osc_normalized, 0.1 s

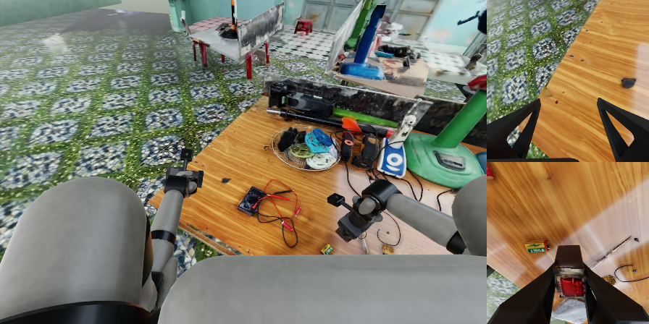R 361 -307 76, 1 1 -100, 52 -85 0, 35. L 587 287 121, 74 15 -66, 1 -98 -21, 89. Base. Camera 64 58 739, 70 -1 -72, -1 -100 0

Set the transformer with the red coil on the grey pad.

[-0.149, -0.094, -0.001, 0.012, 0.015, 0.039, 1.00, 0.000, 0.000, 0.000, 0.000, 0.000, 0.000, -0.98, 0.000, 0.000, 0.000]
